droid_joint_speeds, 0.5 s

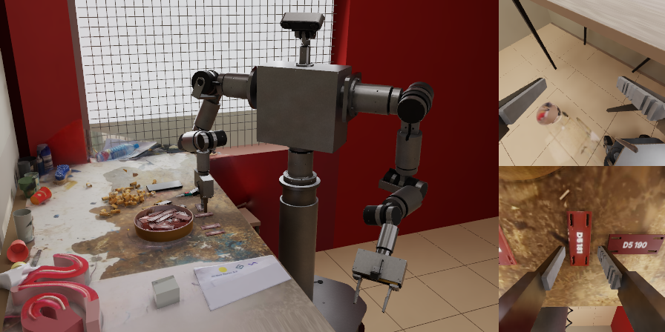R joints 100 -70 33 119 20 -107 -75, 200 -350 34, 0 -1 -100, -66 -75 1, 37. L joints -79 -90 107 -99 21 42 -25, 503 427 21, 75 -1 -66, -1 -100 0, 78. Torso joints 56. Base. Camera 1692 668 874, -83 -45 -34, -47 88 0

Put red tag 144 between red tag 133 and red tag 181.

[0.29, -0.16, 0.50, 0.16, 0.38, -0.57, -0.27, 0.54, 0.00, 0.00, 0.00, 0.00, 0.00, 0.00, 0.00, 0.00, 0.000, 0.000, 0.000, 0.000]
